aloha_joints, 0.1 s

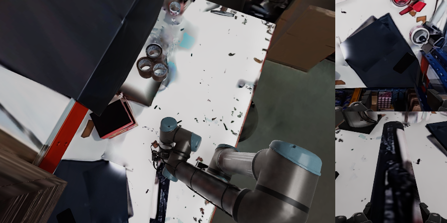R joints -94 -85 -145 -55 125 -294, 253 -175 63, -17 59 -79, 96 27 -1, 75. L joints 71 -126 111 -103 -81 -16, 379 235 428, 47 0 -88, 1 100 1, 87. Camera 259 -230 1079, 9 -22 -97, -92 -39 0
[1.246, -2.191, 1.943, -1.792, -1.417, -0.276, 1.00, -1.635, -1.488, -2.533, -0.963, 2.190, -5.138, 0.86]

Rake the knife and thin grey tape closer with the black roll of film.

[1.246, -2.191, 1.943, -1.792, -1.417, -0.276, 1.00, -1.723, -1.312, -2.372, -1.363, 2.254, -5.209, 0.40]
